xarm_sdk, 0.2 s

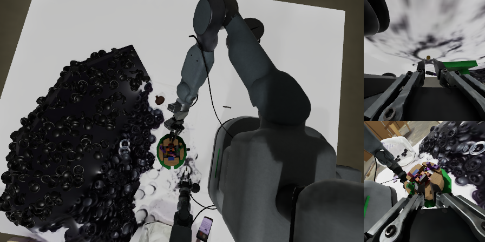R 302 -86 214, 15 81 -57, 80 -44 -40, 15. L 187 99 19, 4 -71 -71, 100 5 0, 21. Camera 246 -89 1187, 2 -12 -99, -99 -16 0
right.set_servo_cartesian([302.5, -86.1, 214.0, -144.8, -45.5, 34.7])
right.set_gripper_position(127)
left.set_servo_cartesian([187.1, 99.2, 18.8, 179.7, 45.0, 92.6])
left.set_gripper_position(175)

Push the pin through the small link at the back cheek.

right.set_servo_cartesian([302.5, -86.1, 214.0, -144.8, -45.4, 34.7])
right.set_gripper_position(125)
left.set_servo_cartesian([186.7, 95.2, 14.8, 179.7, 45.0, 92.4])
left.set_gripper_position(171)
